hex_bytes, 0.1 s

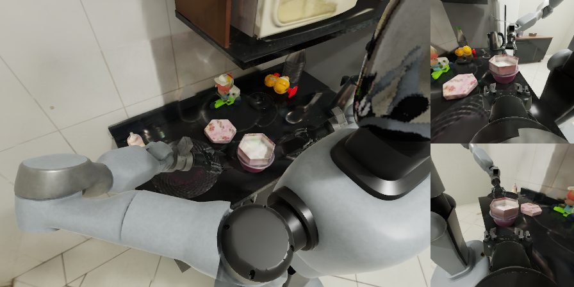R 299 735 584, -85 51 -13, -15 0 99, 68. L 51 735 517, 81 50 31, 36 0 -93, 68. Camera 811, 0 77 64, 100 0 0

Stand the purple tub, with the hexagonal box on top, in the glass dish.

7FA7F880580080080052C800800800800800800518
